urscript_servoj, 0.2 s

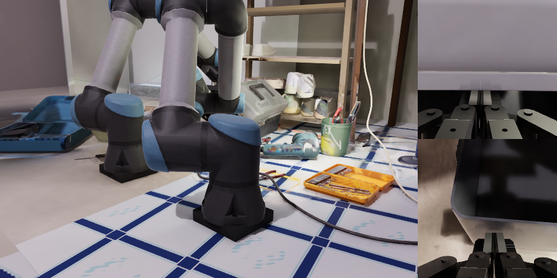R joints -137 -52 106 -181 -108 22, 481 300 81, 64 16 -75, 26 -97 0, 1. L joints -165 -60 91 -117 -140 94, 634 336 194, 16 -75 -64, -98 -20 0, 1. Camera -586 -743 414, 68 69 -26, 71 -70 0
servoj([-2.3850, -0.9142, 1.8490, -3.1625, -1.8936, 0.3857]) # right
rq_move(251) # right
servoj([-2.8878, -1.0487, 1.5807, -2.0471, -2.4508, 1.6460]) # left
rq_move(252) # left

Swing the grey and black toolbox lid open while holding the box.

servoj([-2.3869, -0.9145, 1.8461, -3.1643, -1.8943, 0.3865]) # right
rq_move(255) # right
servoj([-3.0034, -1.1504, 1.5583, -2.0372, -2.2488, 1.4837]) # left
rq_move(254) # left
